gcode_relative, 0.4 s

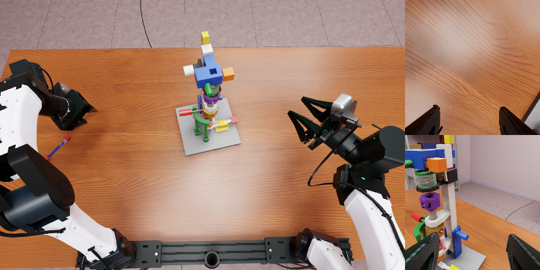R 325 -207 295, 73 69 0, 68 -73 -2, 53. L 398 375 138, 28 -23 -93, 62 -70 36, 47. Camera 58 35 795, 37 -1 -93, -2 -100 1

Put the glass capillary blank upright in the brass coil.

T2 G91 G1 X-33.2 Y75.7 Z-21.7 A0.9 B9.1 C31.3 S47.0
